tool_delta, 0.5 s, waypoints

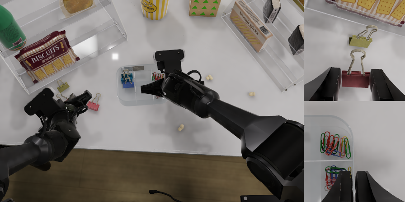R 50 806 354, -3 91 42, 100 -1 8, 2. L -231 812 306, -19 71 68, 78 -31 54, 30. Camera 850, 0 93 36, 100 0 0

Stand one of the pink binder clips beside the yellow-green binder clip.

R500500501500500500498 L526520516528543524497
